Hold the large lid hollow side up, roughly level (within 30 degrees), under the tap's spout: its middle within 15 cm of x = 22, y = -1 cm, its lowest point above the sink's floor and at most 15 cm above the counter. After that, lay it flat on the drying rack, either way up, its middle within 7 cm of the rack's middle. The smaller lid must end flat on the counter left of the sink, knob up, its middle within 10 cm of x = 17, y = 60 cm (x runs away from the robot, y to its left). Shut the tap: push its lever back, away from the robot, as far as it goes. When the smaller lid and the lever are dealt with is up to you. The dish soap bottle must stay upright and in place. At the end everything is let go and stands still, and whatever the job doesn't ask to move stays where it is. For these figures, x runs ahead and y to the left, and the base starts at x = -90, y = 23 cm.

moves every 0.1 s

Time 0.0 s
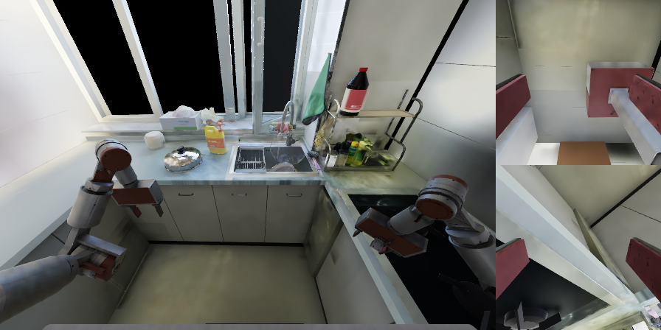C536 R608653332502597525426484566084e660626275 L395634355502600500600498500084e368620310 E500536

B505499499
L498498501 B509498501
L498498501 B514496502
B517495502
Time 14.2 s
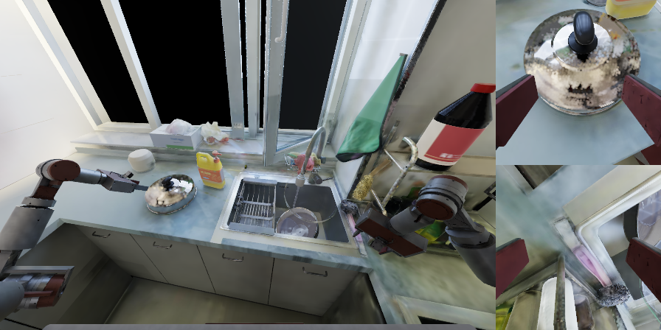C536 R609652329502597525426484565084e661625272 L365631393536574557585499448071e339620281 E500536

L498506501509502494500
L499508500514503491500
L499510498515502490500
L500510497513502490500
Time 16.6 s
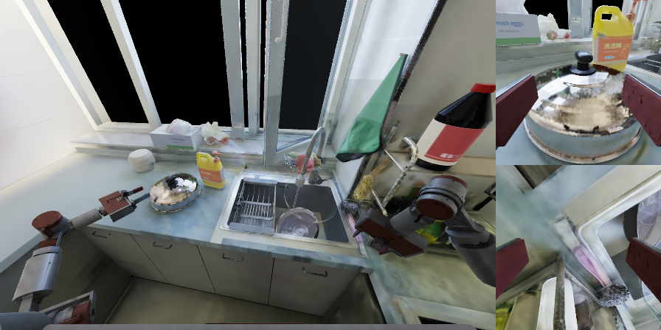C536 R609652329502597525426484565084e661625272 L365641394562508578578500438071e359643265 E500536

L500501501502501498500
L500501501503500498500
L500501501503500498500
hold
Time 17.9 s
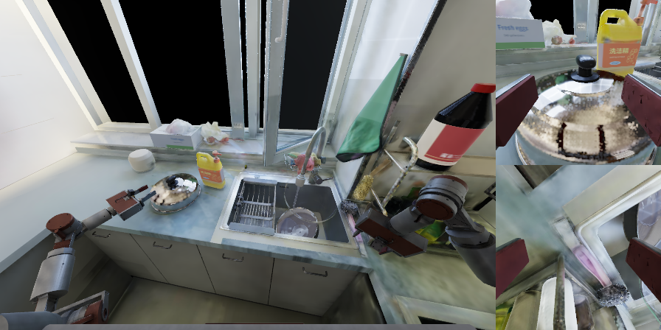C536 R609652329502597525426484565084e661625272 L370642399557504582582500443071e367647265 E500536

L510502508500496500500
L511501508500496500500
L511501508500496500500
L511501509500496500500
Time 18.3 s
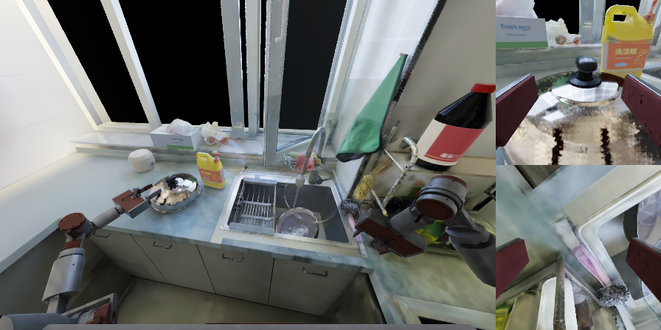C536 R609652329502597525426484565084e661625272 L374642403551504586586500449071e373649265 E500536

L511501509500496500500
L507501504
L506501505500498500500
L508502509500496499500
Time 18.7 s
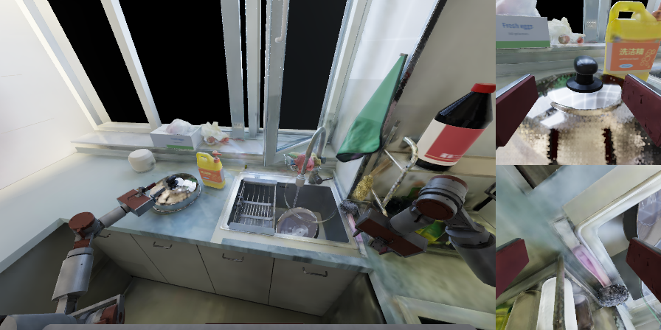C536 R609652329502597525426484565084e661625272 L378643406547504588588499453071e378650266 E500536

L510501510500496500500
L510501509500497500500
L507500506
L506500508500499500500
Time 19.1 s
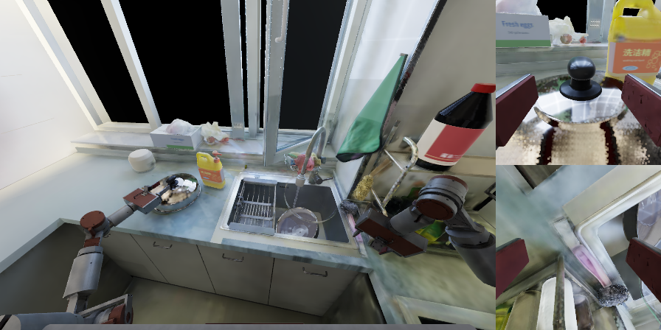C536 R609652329502597525426484565084e661625272 L382643409544504590590499456071e383651267 E500536

L506501511
L507501510500499500500
L506500509
L504500505
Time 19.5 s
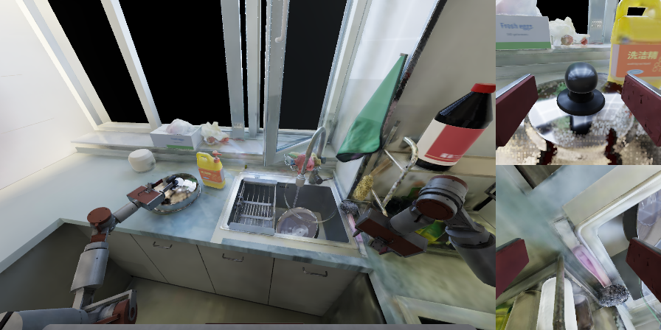C536 R609652329502597525426484565084e661625272 L384642413543504590590500457071e384650270 E500536

L502500505
L503501507
L504500507
L503500507
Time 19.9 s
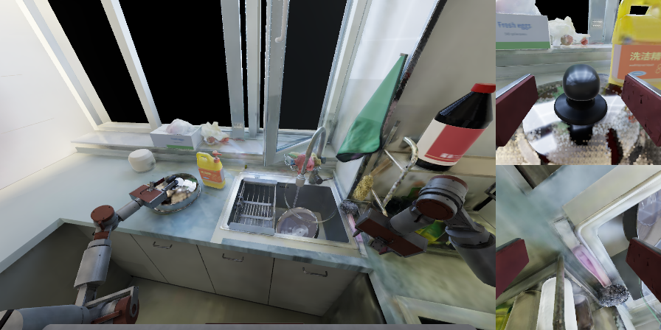C536 R609652329502597525426484565084e661625272 L385643416543503590590499457071e385649272 E500536

L502500506
L503500505
L502500504
L501500503
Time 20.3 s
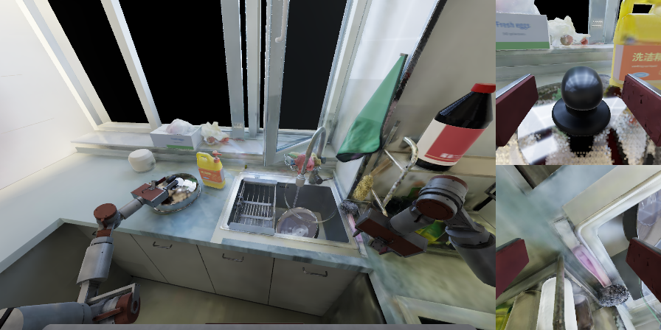C536 R609652329502597525426484565084e661625272 L386643418543503590590499457071e385649273 E500536

L502500504
L502501504
L502501503
L501500503
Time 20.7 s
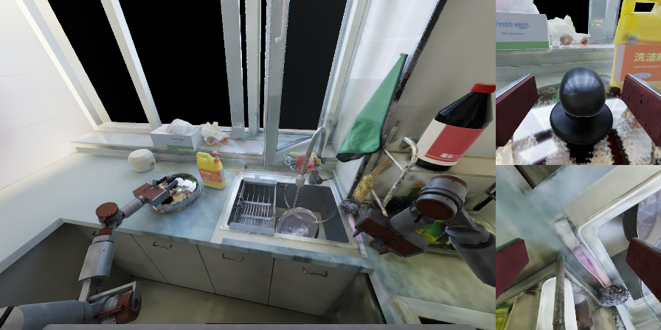C536 R609652329502597525426484565084e661625272 L387643419543504590590499457071e386648275 E500536

L501500503
L501500502
L501500502
L501500502
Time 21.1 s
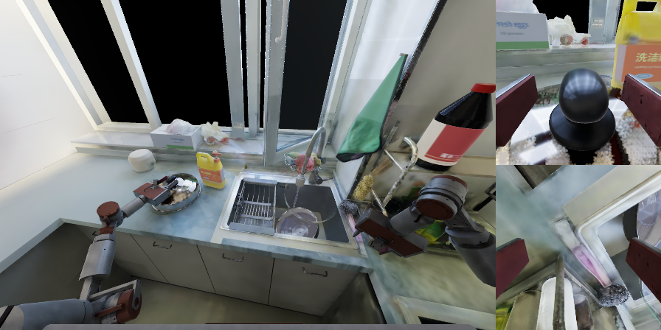C536 R609652329502597525426484565084e661625272 L387643420543504590590499457071e386648276 E500536

L501500502
L501501502
L501500502
L501500502
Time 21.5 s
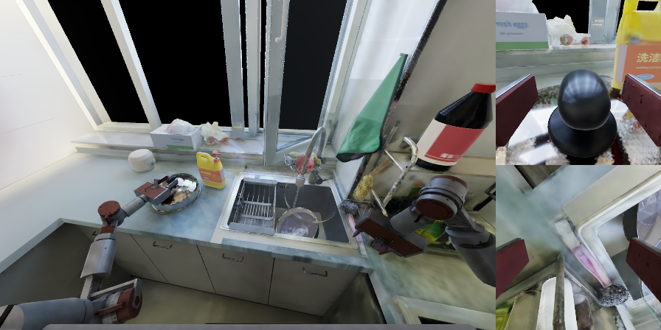C536 R609652329502597525426484565084e661625272 L388643421543504590590500457071e386647276 E500536

L501500502
L501500502
L501500502
L501500502
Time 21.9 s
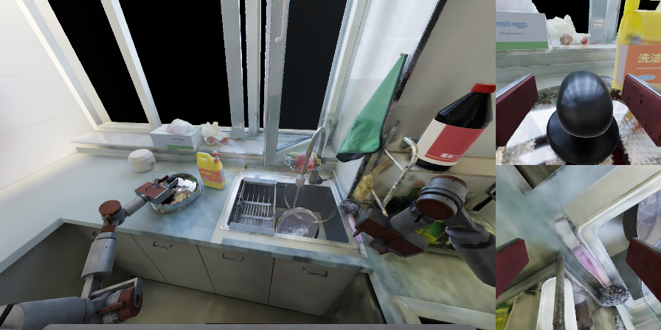C536 R609652329502597525426484565084e661625272 L388643422543504590590499457071e386647277 E500536

L501500502
L501500501500500500460
L500500500500500500460
L500500500500500500460
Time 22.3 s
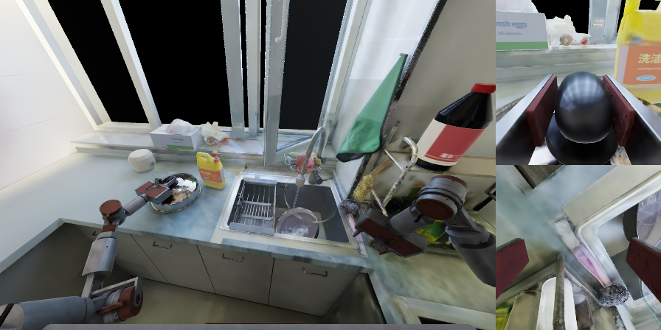C536 R609652329502597525426484565084e661625272 L388643422543503590590499457033e386647277 E500536

L500501500500500500464
L500501500500500500471
L500500500500500500471
L500500500500500500471
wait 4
L500497498
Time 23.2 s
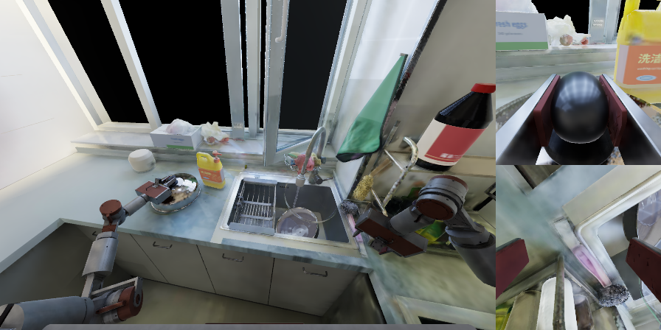C536 R609652329502597525426484565084e661625272 L388643422543504590590500457030e386647277 E500536

L499494496
L499492494499500499490
L500489493499500498490
L501489492
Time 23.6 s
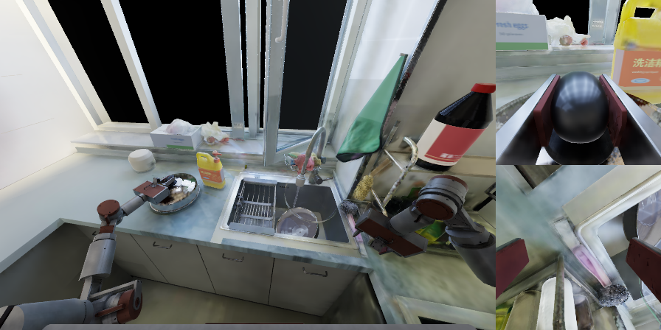C536 R609652329502597525426484565084e661625272 L388640420543504590590497457030e386648276 E500536

L500493494499500499490
L501493494498500498490
L502491491
L503490490499500498490
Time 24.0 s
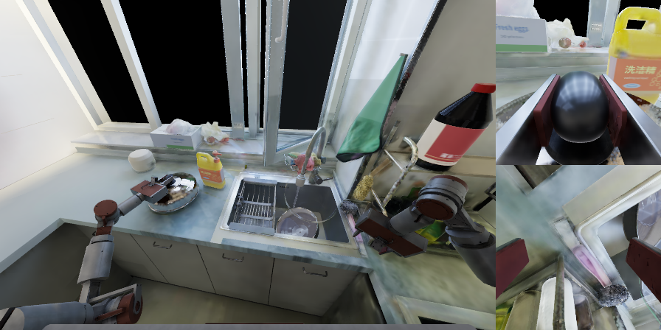C536 R609652329502597525426484565084e661625272 L389636416543505590590494457030e387649274 E500536

L503490491498500497490
L502491491498500498490
L501493493499500498490
L502494492499501497490
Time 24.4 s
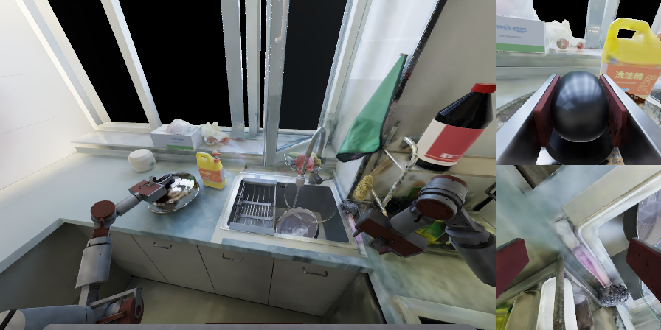C536 R609652329502597525426484565084e661625272 L390633413544506590590489457030e389650272 E500536

L505492490498501497490
L505492489498500497490
L504493490498500496490
L504493490498501496490
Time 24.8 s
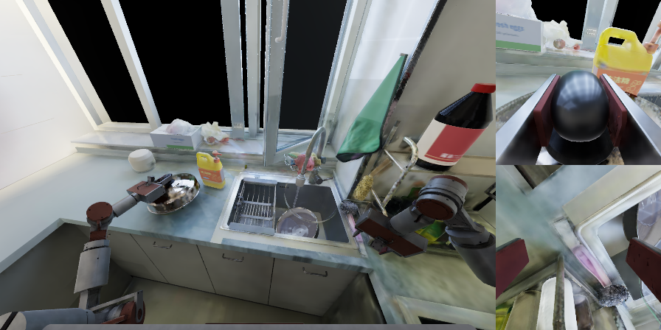C536 R609652329502597525426484565084e661625272 L392629408545507589589483457030e390651270 E500536

L505492489498501497490
L503494492498500498490
L505496493498500497490
L508494491497500495490
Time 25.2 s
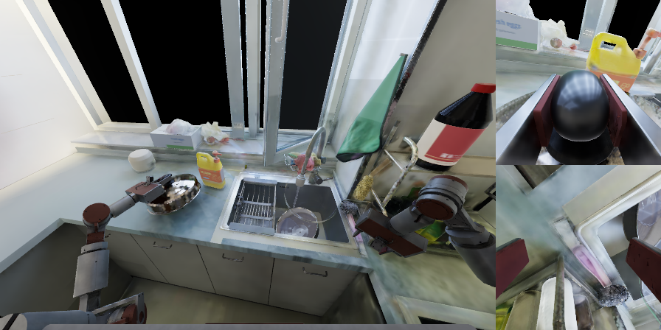C536 R609652329502597525426484565084e661625272 L394627405545508589587477457030e392652268 E500536

L508494490497501495490
L508495490497501495490
L508495491497500495490
L508495491498500495490
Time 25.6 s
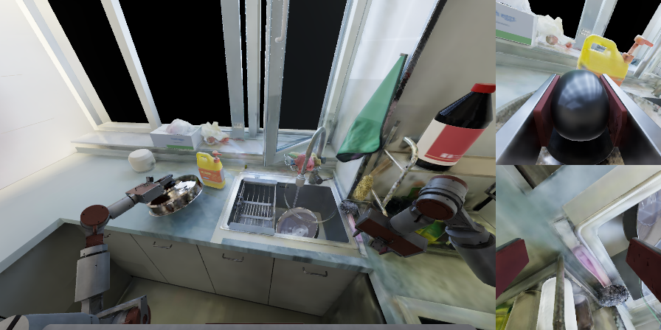C536 R609652329502597525426484565084e661625272 L398624400547508588585468458030e396653267 E500536

L509496491497501495490
L510496492496501494490
L511496493497500494490
L511496493497500494490
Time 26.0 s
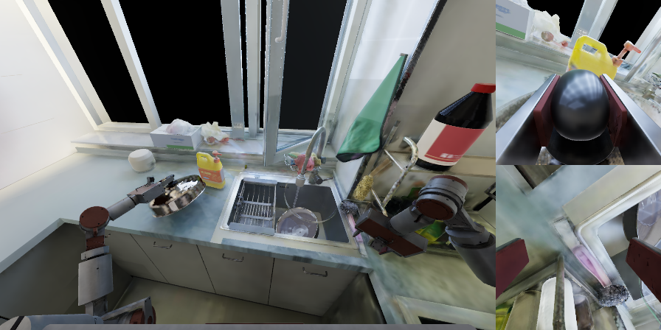C536 R609652329502597525426484565084e661625272 L402623397548508587581458459030e400653266 E500536

L511496492497501494490
L507497494498501496490
L508498496497500496490
L512498496496500494490e502502495
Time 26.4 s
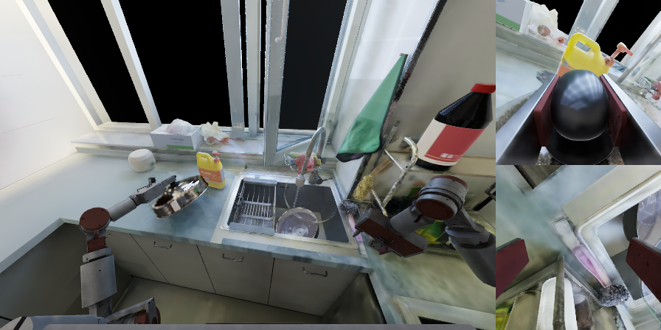C536 R609652329502597525426484565084e661625272 L406622395549509587578450461030e404653266 E500536

L513497495497501494490e500503493
L512498494497500495490
L513497495496500494490
L508498497498501496490e496502496
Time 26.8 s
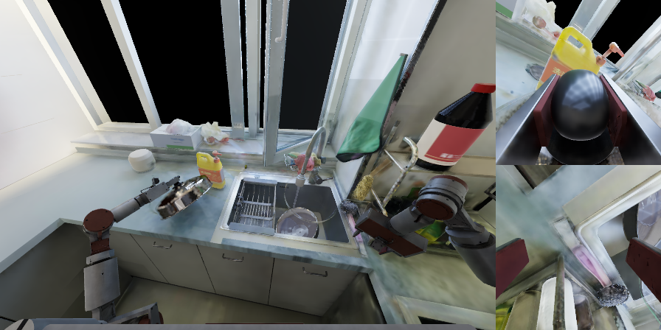C536 R609652329502597525426484565084e661625272 L411621393550509586573442463030e407654264 E500536

L507499497498500496490e493503494
L511499496496500494490
L514499496496501494490
L514499496496500494490
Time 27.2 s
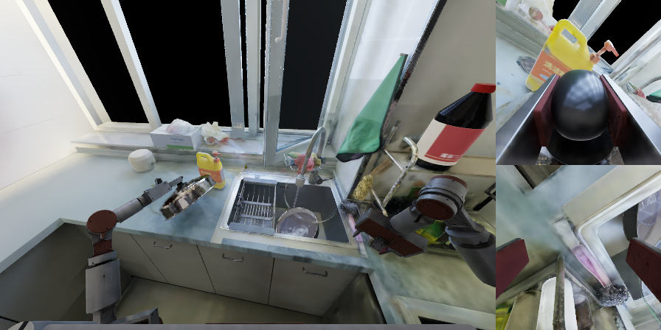C536 R609652329502597525426484565084e661625272 L416621391551510585568434467030e407654262 E500536

L513498496496500494490e499503494
L513498496497500494490e493504492
L513500497497500494490
L514500497496500493490
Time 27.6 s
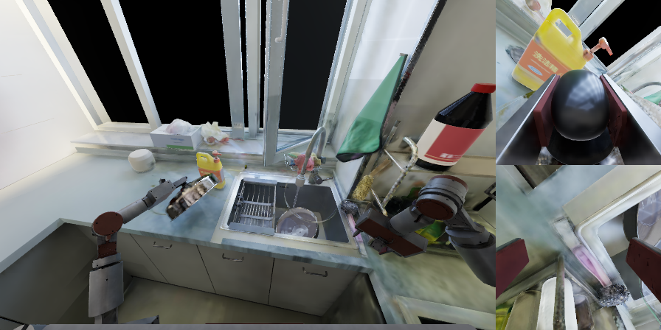C536 R609652329502597525426484565084e661625272 L421620390552510585562428470030e409655260 E500536

L514499497496500494490e499502496
L513499497496501494490e492503495
L512501498496500494490
L513500499496500494490
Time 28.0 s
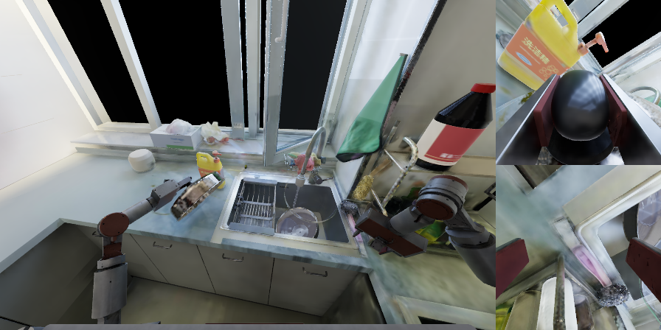C536 R609652329502597525426484565084e661625272 L427620389553510584554419476030e410655259 E500536

L514500498496500494490e496502496
L514500498496500494490e492503494
L513502498496500495490
L513500499496500494490
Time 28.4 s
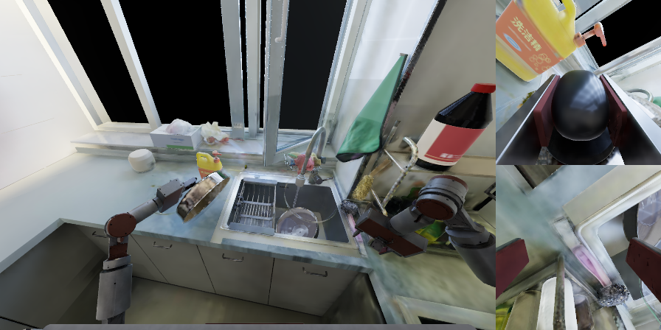C536 R609652329502597525426484565084e661625272 L434621388555511583546414481030e413655258 E500536

L514499499496500493490e510499499
L514500499496500494490e507500497
L513501499496500494490
L514501498496500493490
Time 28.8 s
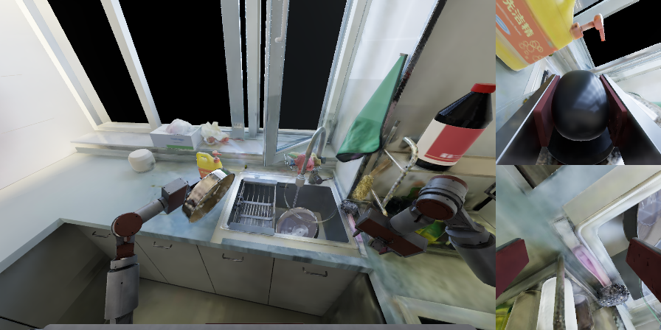C536 R609652329502597525426484565084e661625272 L438621388555511583539409486030e418654258 E500536

L508500499498499497490
L508501500497499497490e496502497
L512501499496500494490e488504496
L513502498496500495490
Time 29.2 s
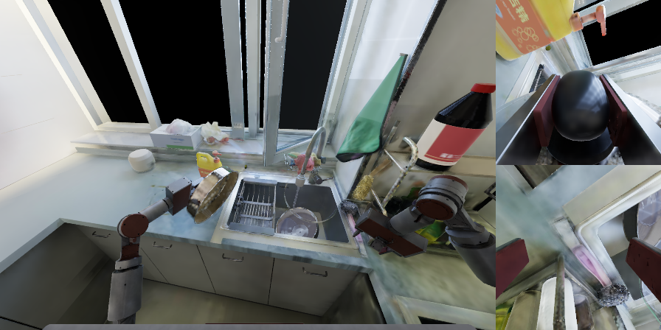C536 R609652329502597525426484565084e661625272 L444621387555511583532406491030e419655257 E500536

L514501499495500495490
L514501499496500495490e493503497
L509501500498500496490e479506496
L508503499497500498490
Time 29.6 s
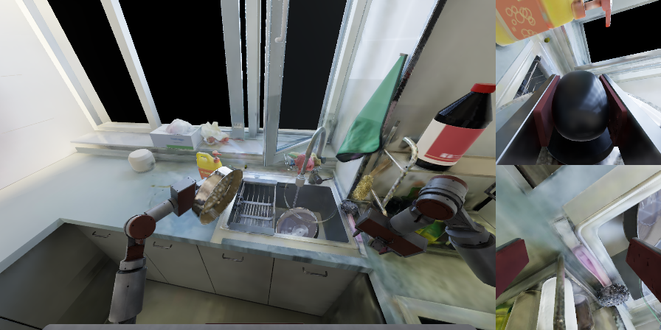C536 R609652329502597525426484565084e661625272 L449622387556512582526403497030e418655256 E500536

L511503500495499496490
L514503500496499495490e494502498
L514503500496499495490e486504498
L512505499495500497490
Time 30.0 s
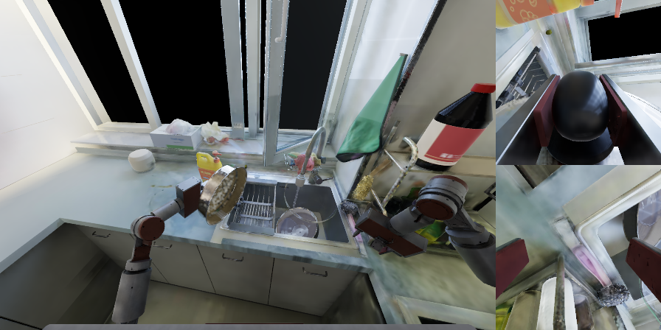C536 R609652329502597525426484565084e661625272 L454624387556515582519402504030e418656255 E500536

L511502499496500497490
L511502500496499497490e494501501
L512504500495499496490e488503501
L512505500496500497490
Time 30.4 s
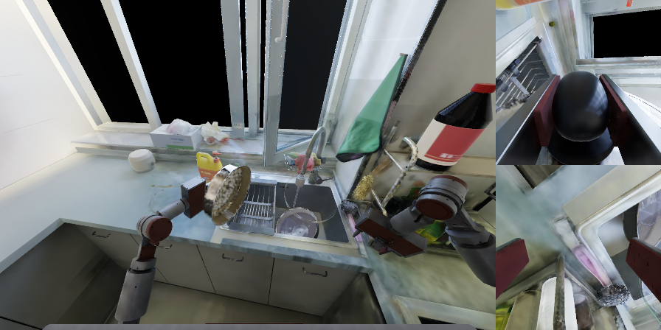C536 R609652329502597525426484565084e661625272 L460625387556517581514402511030e418656256 E500536

L513505500496500497490
L513504500495499496490
L513504500495499496490e491502503
L508502500497500498490e475504505
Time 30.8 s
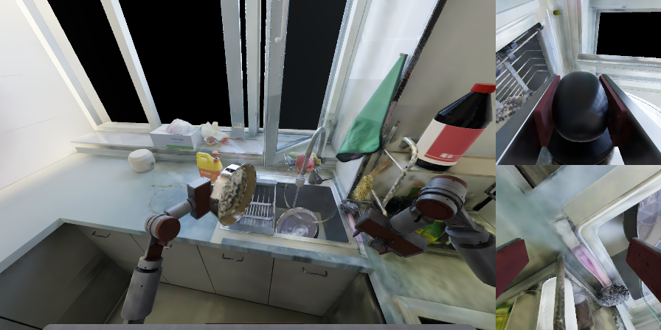C536 R609652329502597525426484565084e661625272 L465627386557520580509402518030e420655256 E500536

L507504500498500499490
L509505500496499497490
L513504499495499497490e495500504
L513505500495499497490e488501506
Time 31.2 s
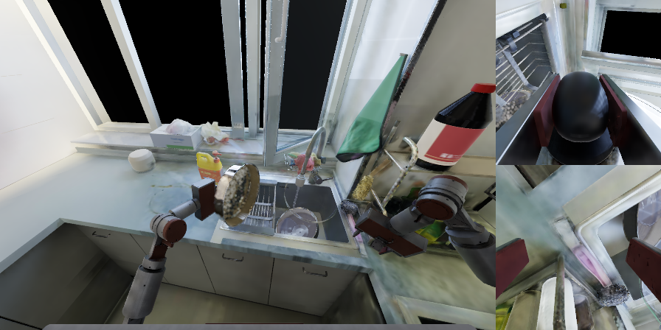C536 R609652329502597525426484565084e661625272 L470629386556523579505403525030e418655258 E500536

L512505500496499498490
L512504499495499497490
L510503499496500498490e489500506
L509503500497500498490e481501508
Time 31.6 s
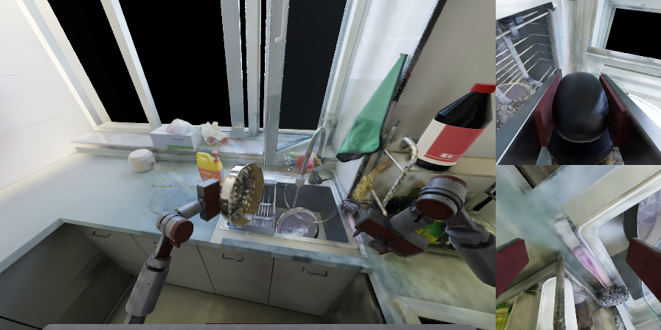C536 R609652329502597525426484565084e661625272 L475631386557526578501405531030e417655259 E500536

L510506499496499498490
L513505499495499497490
L513505499495499497490e492499508
L512504499495499497490e485500510
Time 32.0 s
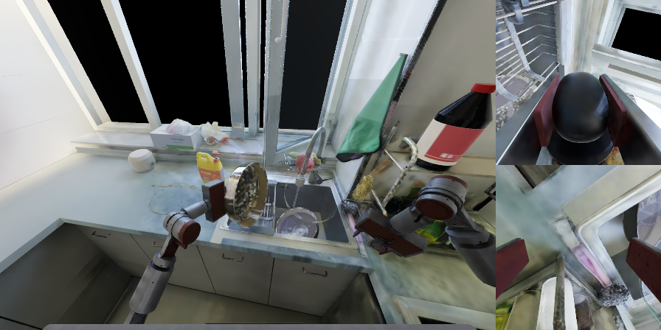C536 R609652329502597525426484565084e661625272 L480633385557529577497407538030e416655261 E500536

L512505499496500498490
L509503499497500498490
L509503499497500498490e490499508
L512505498496499497490e487499510
